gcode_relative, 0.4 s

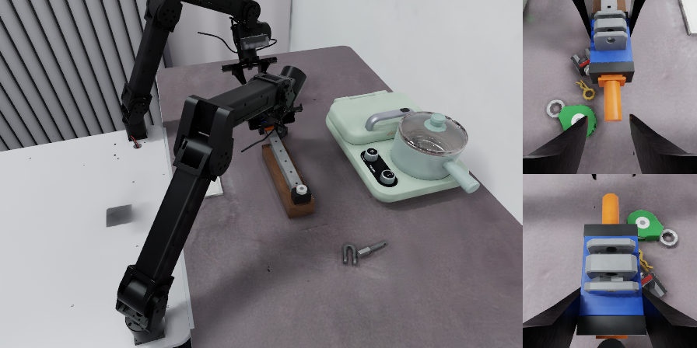R 367 164 72, 0 65 -76, 100 0 0, 52. L 370 302 94, 2 -68 -73, -100 1 -3, 41. Camera 136 -619 687, 19 68 -71, 96 -27 -1

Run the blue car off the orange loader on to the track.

T1 G91 G1 X0.3 Y0.0 Z1.3 A0.0 B0.0 C0.0 S40.0
T2 G91 G1 X0.1 Y-0.1 Z1.0 A0.1 B-0.1 C0.0 S40.2
